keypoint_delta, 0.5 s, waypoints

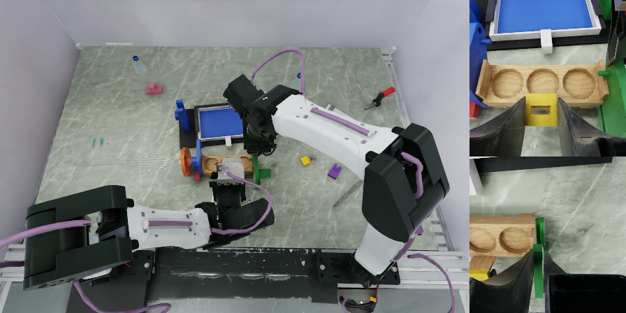R 57 645 292, -2 96 27, 100 1 4, 10. L -18 660 236, -4 28 96, 100 0 4, 30. Camera 720, 0 92 39, 100 0 0

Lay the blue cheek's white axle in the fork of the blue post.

R500500504509501499490501499 L500500500470500499531500502
